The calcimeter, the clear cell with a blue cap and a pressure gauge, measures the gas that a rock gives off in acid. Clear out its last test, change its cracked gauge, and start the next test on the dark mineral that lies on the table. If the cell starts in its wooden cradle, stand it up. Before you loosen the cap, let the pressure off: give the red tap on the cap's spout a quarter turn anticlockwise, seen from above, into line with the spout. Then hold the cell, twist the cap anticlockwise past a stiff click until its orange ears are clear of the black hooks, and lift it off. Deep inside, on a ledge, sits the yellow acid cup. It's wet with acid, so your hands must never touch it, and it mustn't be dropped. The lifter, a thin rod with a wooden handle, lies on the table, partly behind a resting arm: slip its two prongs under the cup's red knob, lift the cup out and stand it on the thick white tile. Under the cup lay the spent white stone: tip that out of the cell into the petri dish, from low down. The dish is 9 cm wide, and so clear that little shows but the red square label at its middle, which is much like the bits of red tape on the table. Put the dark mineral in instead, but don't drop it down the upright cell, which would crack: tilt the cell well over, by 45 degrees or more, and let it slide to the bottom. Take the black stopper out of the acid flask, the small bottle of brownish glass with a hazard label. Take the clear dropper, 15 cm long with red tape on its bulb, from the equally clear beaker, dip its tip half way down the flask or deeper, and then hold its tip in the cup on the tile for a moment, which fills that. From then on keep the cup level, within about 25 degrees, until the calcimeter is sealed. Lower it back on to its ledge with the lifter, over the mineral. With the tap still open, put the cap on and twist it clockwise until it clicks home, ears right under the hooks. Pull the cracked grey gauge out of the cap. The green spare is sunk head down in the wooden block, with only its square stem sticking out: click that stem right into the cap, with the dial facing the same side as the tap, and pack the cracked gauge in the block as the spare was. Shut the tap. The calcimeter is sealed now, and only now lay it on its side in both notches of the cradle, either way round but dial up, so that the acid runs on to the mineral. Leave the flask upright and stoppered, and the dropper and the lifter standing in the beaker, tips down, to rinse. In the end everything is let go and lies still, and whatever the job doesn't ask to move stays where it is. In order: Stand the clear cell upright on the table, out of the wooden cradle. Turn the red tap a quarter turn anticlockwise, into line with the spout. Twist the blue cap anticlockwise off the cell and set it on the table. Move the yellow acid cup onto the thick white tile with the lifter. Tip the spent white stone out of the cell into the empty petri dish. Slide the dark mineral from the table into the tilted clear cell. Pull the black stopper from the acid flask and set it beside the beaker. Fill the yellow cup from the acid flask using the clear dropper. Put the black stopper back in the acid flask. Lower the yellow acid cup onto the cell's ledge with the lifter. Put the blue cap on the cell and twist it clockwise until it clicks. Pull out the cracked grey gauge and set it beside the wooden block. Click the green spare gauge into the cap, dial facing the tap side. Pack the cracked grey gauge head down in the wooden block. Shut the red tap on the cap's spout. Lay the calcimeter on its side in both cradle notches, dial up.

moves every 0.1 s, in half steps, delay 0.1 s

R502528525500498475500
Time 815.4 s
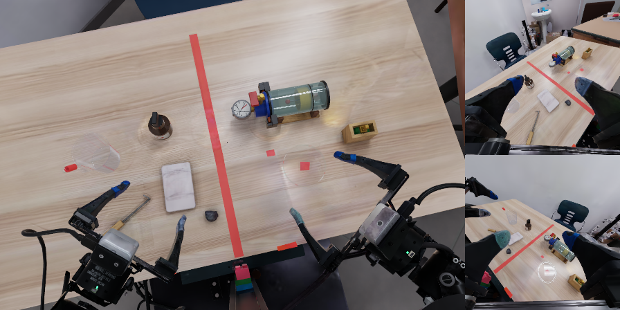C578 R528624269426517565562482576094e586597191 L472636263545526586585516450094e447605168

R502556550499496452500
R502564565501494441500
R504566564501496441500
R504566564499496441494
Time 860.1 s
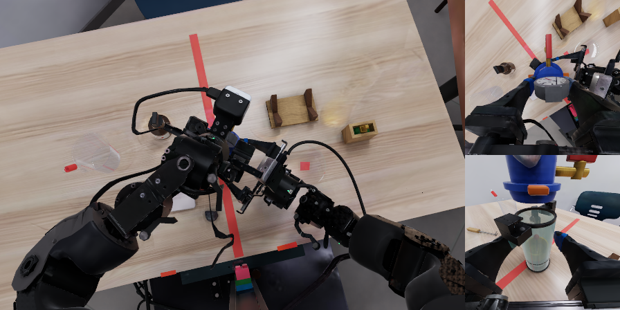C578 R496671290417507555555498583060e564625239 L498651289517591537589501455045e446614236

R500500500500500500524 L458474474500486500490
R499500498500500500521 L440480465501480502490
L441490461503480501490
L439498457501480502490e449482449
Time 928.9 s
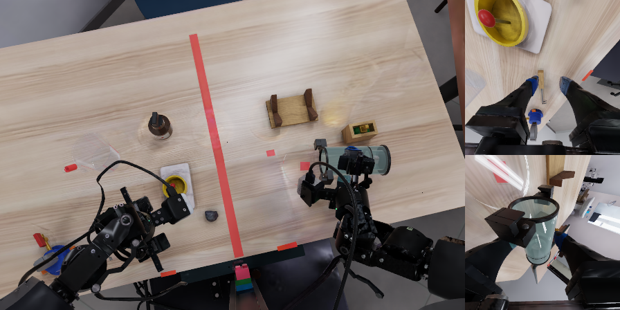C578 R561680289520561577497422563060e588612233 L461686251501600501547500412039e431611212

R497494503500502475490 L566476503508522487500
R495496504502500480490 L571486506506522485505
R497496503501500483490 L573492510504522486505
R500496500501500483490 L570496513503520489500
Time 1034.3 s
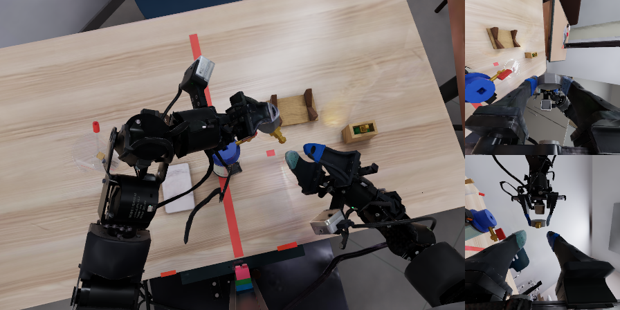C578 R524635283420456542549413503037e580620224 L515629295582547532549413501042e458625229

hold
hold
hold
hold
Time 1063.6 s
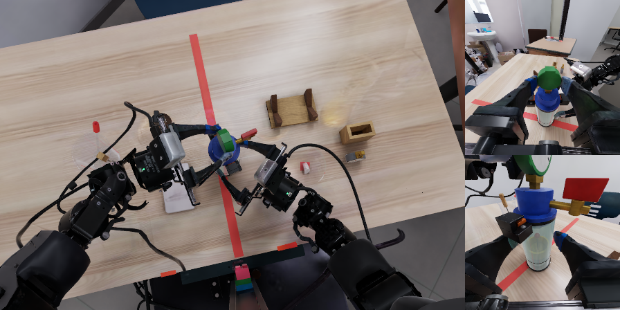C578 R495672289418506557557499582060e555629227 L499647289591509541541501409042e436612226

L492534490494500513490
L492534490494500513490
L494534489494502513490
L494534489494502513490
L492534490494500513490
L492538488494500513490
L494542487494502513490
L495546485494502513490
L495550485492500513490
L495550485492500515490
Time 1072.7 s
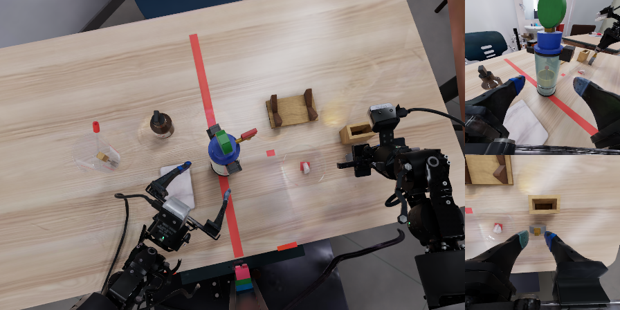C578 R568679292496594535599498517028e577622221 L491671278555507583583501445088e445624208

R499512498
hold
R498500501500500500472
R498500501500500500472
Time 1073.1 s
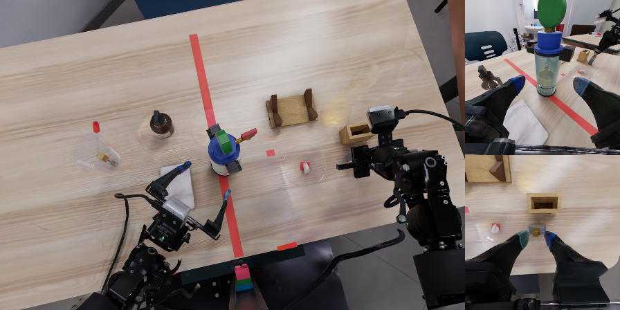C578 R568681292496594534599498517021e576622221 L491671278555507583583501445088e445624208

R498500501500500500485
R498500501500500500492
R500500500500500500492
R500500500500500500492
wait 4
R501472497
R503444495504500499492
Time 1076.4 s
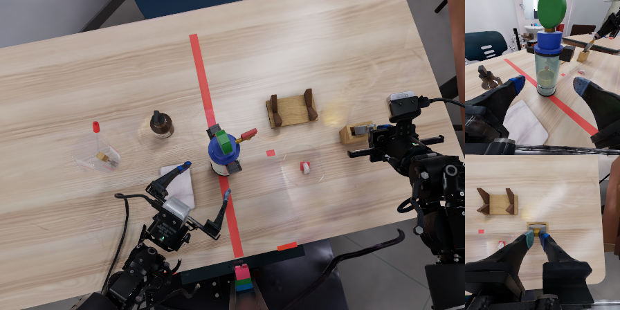C578 R570668302493580559599497517009e578621217 L491671278555507583583501445088e445624208

R500514500
R498510501
R497506499
hold
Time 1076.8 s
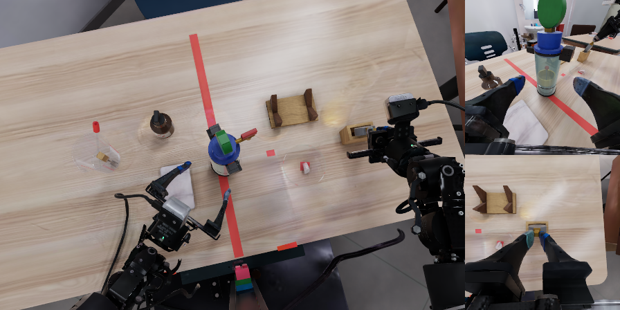C578 R570670301493581559599497516009e577621217 L491671278555507583583501445088e445624208

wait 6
R498508501493500498492
R497512505487500498492
R499514504482500497492
R503516503480500496492
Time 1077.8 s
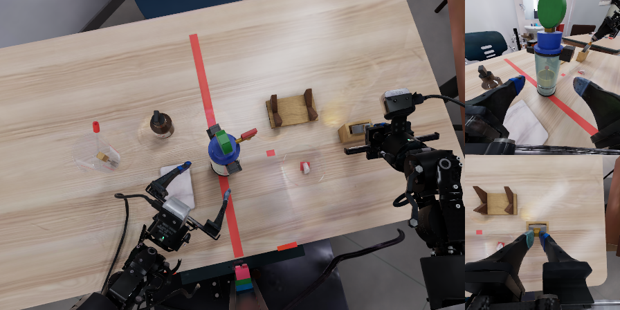C578 R569670303493582556598496517009e577622220 L491671278555507583583501445088e445624208

R503520501478502497492
R502526499478502497492
R503526497477502495492
R504530494475502496492
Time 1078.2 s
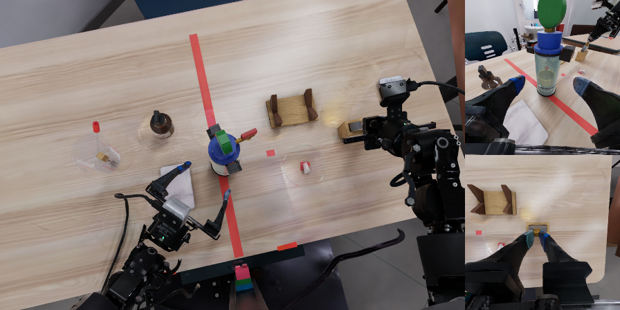C578 R568674304495590543598497518009e576622228 L491671278555507583583501445088e445624208

R504518505484502497492
R502510512491502497492
R504510505491500497492
R501510504
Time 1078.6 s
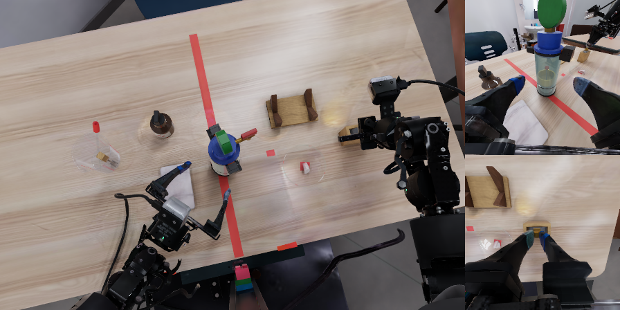C578 R569677305497594535598497517009e575622233 L491671278555507583583501445088e445624208

R503510503
R503512501
R501508502
hold
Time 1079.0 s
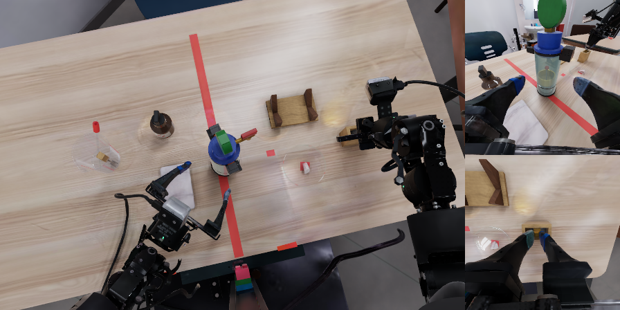C578 R569679304497594533598497518009e574622234 L491671278555507583583501445088e445624208

hold
hold
hold
hold
hold
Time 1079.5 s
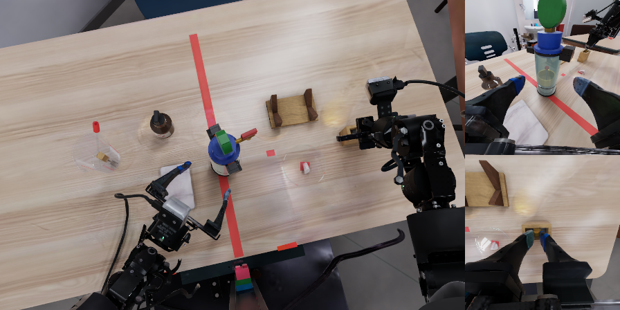C578 R569679305497594533598497518009e574622234 L491671278555507583583501445088e445624208

hold
R500502500500500500514
R500500500500500500514
R501500497500500500511
R503496501
R503496501
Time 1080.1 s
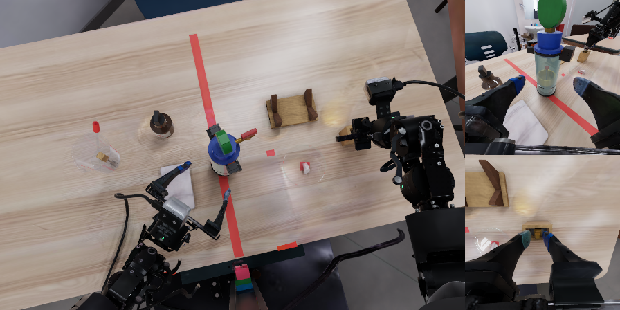C578 R569680305497594533598497518021e574622234 L491671278555507583583501445088e445624208

R501496502
hold
R500476500
R501456497
R484442497503490503500
R468440492506478504500
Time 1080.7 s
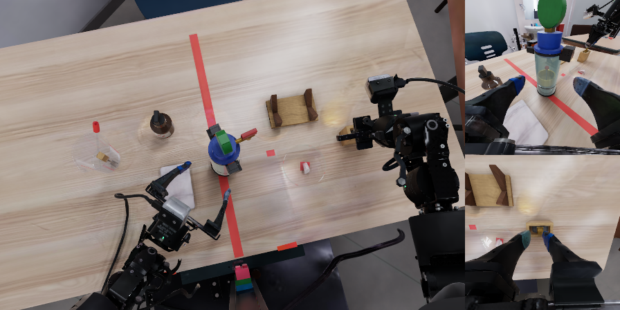C578 R567675304496594533598498519021e575622233 L491671278555507583583501445088e445624208

R434444486509458508506
R415448484511446509506
R403450482512440511508 L509502516
R402452478510438511506 L519502532
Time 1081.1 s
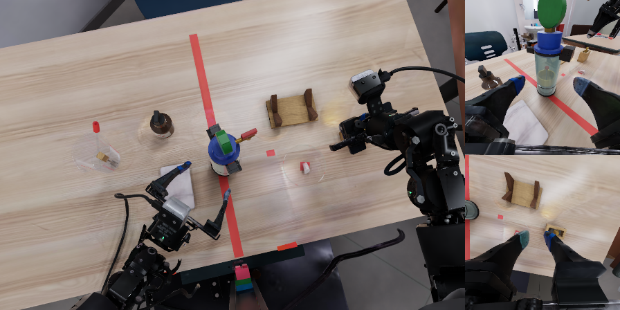C578 R554664302480591535588501547027e578621231 L491671278555507583583501445088e446624208

R403452480510438511508e520484521 L524500541500500500494
R401450482511438513505e519480532 L524502541500500500494
R405448485513438513506 L524504541498500501492
R404450483513440513500 L524504541498500501495
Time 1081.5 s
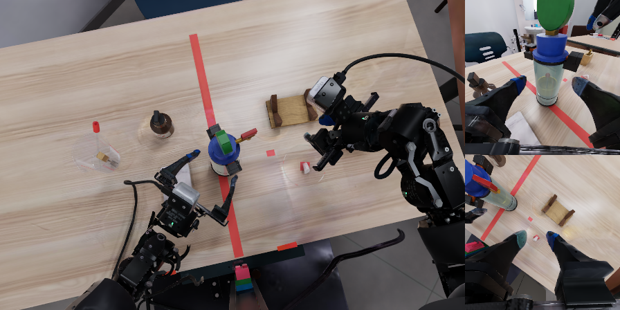C578 R534655297457586527560504580036e580618235 L495671285555507583583500445082e449625212

R404450483513440513500 L513502525
R403450482513440513500e494476563 L503504509
R420482489509458508500e494480551 L498506501
R449516498505476503500 L498504501
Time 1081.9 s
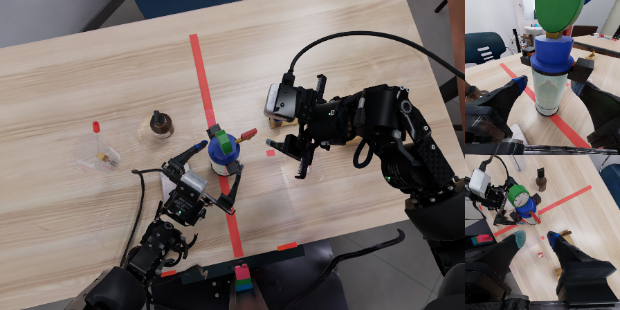C578 R515645293441579513522500598038e578617244 L498671289555507583583500445079e452626216

R477522499500490500500 L500500500499500498460
R489508497 L500500500499500498460
R499500504 L500502500500500500460
L499502503501498502460
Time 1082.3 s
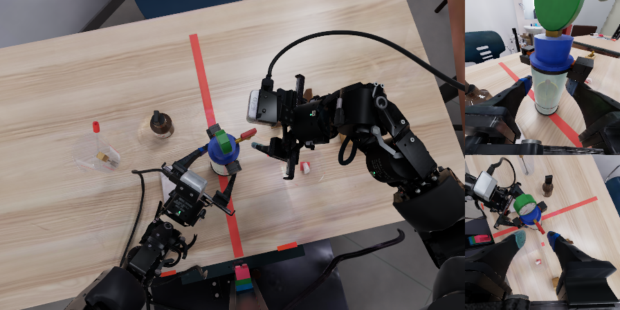C578 R510648292439579509514500599038e575616248 L498671289555507583583499445060e452626216

L499500503500498500460
L500500500500500500460
hold
hold
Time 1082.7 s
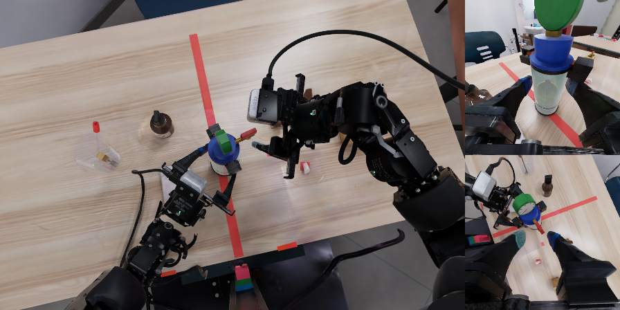C578 R510648293440579509515499599038e575616248 L498671289555507583583499445060e452626216

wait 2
R498510501
R494520502502498499500
R492526503499496498500
R489522499e508486516
R494518502500498500500e514480516
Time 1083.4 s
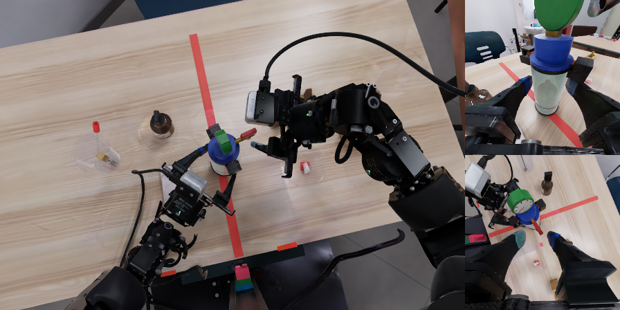C578 R509651293440579509513499599038e575617248 L498671289555507583583499445060e452626216

R501514504
R499516503499498498500
R496516501
R497512503e509482516
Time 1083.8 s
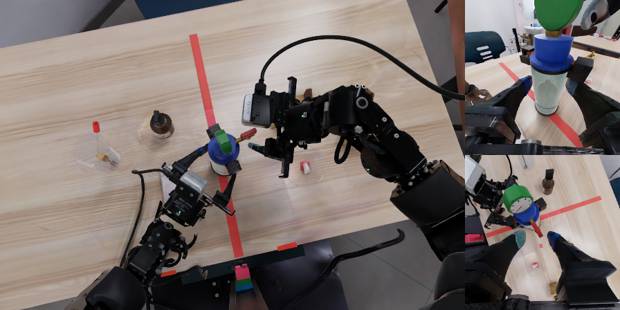C578 R509654294440580508511498599038e576614250 L498671289555507583583499445060e452626216

R496508499e515476518
R503504503
R503502503501500497461
R501500502500500500461
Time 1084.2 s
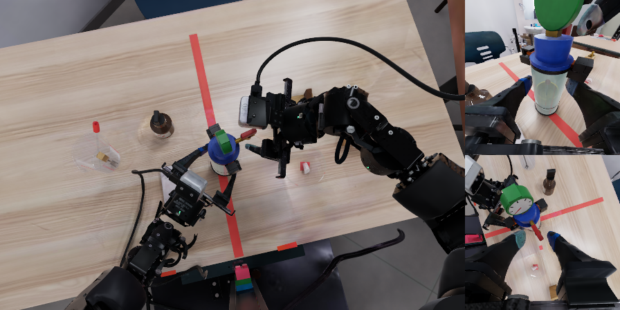C578 R507656294440580507510498600025e577612252 L498671289555507583583499445060e452626216

R501500502500500500475
R500500500500500500493
R501500497500500500493
R499500498500500500493
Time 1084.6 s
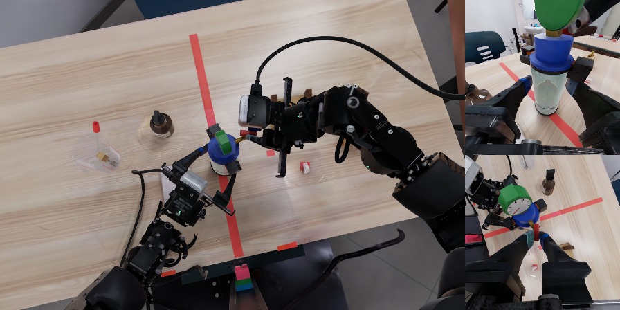C578 R507656294440580508510498599008e577612252 L498671289555507583583499445060e452626216

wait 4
R500500500500516500493
R501500502500532500493
R499500498501538502493
R499500498501538502493
R499500498500538500493
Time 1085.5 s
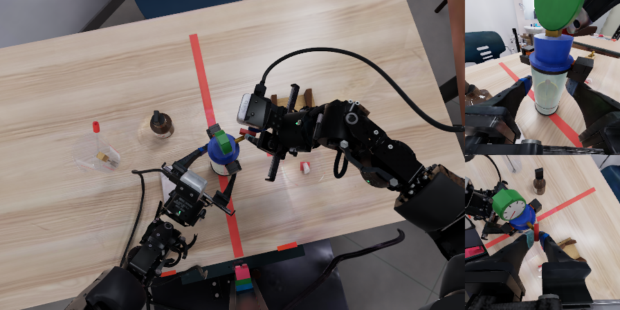C578 R507656295442579520531498595008e578614249 L498671289555507583583500445060e452626216

R500500500502538499493
R503500501502538499493
R503500501502538499493
R503500501500538500493
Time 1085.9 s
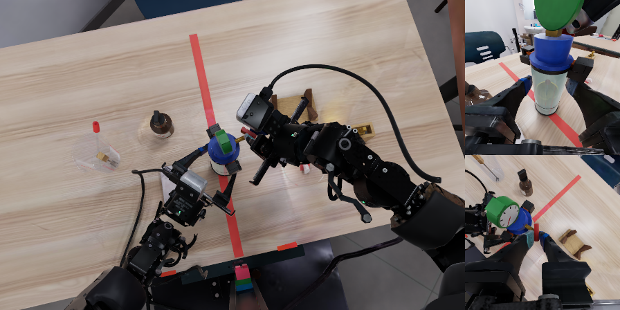C578 R507656295450579536556498583008e577617245 L498671289555507583583500445060e452626216

R503500501500538500493
R503502501500540500493
R503500501502540499493
R501500502502540499493
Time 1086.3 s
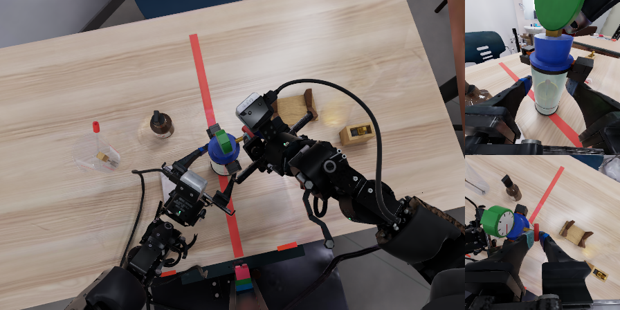C578 R507656295461579548576498565008e573620241 L498671289555507583583500445060e452626216

R499500503500538500493
R501500502500538500493
R501498502502540499493
R501500502502524499493e465520476
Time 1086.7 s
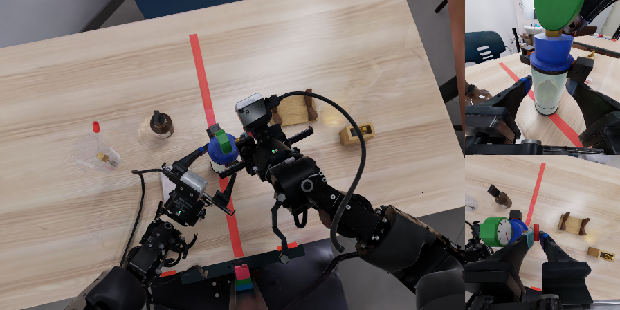C578 R507655295476579557591498542008e568624239 L498671289555507583583500445060e452626216

R501502502501510502492e478514478
hold
hold
hold
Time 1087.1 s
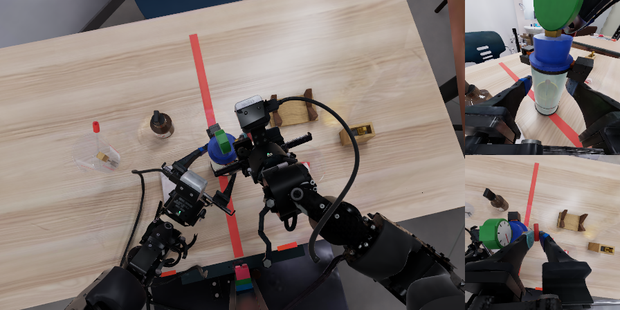C578 R507655295480578559593497537008e564626237 L498671289555507583583499445060e452626216

hold
R501500502498502501514 L500500500500500500525
R501500502500502500511 L500500500500500500525
R500500500500500500508 L500500500500500500522
L500500500500500500505
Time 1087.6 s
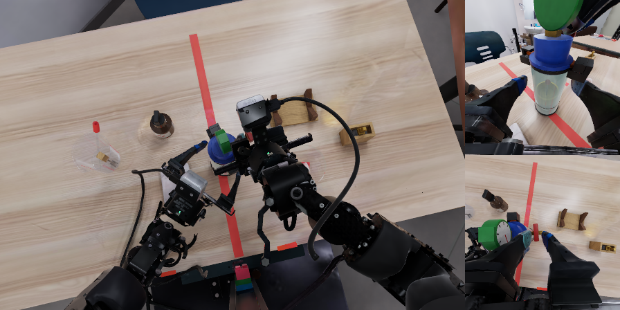C578 R507656295480579559594498535018e564626237 L498671289555507583583499445082e452626216

hold
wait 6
R505484490 L473496463
R510468480 L446492425
R524466477503490508514 L418482418
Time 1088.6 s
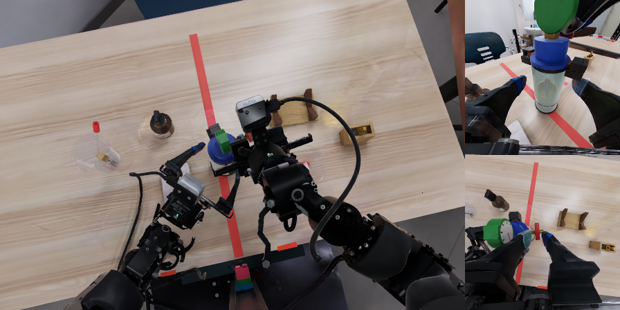C578 R507654294480579558594498535018e565626236 L495670286555507583583500445084e449625213

R540478474503480514514e553490438 L413464434
R543502471506470523523e572478417 L410446450
R528518463507460534516 L410446452
R529540461515458527523 L449468468
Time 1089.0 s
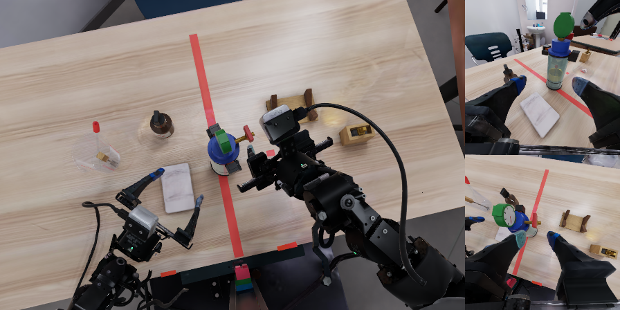C578 R513651288458572555585510552041e575622226 L476664273554507584584500446084e436617203

R528550465525462523515 L488488489
R515566470526462521522 L510494499
R507568483527462518515 L506496500
R490564495525458519513 L506496498
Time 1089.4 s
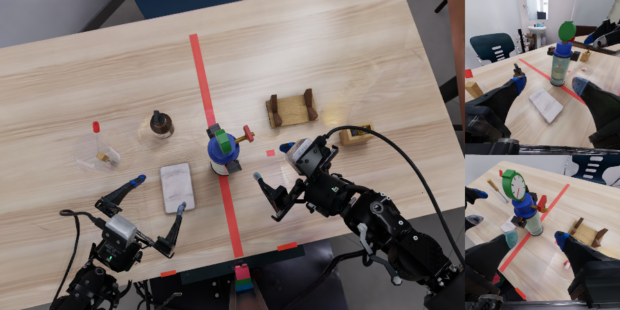C578 R515659283431551551564511576069e585615219 L471662270554508584584501446084e432612200

R481560506523456518506 L506496498
R472554518523456520508 L504496499
R467556521521456518505
R482538516509476509500
